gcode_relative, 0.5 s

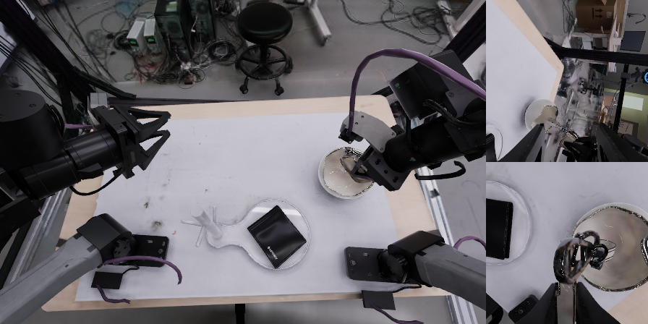R 161 -196 191, 13 27 -95, 76 -64 -8, 11. L 184 169 285, 70 -60 -39, 30 -25 92, 36. Camera -35 7 616, 43 5 -90, 6 -100 -3

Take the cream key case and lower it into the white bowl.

T1 G91 G1 X-10.6 Y-29.3 Z-3.7 A-7.3 B2.7 C0.9 S0.0
T2 G91 G1 X0.0 Y0.0 Z0.0 A-0.1 B0.1 C0.1 S35.8
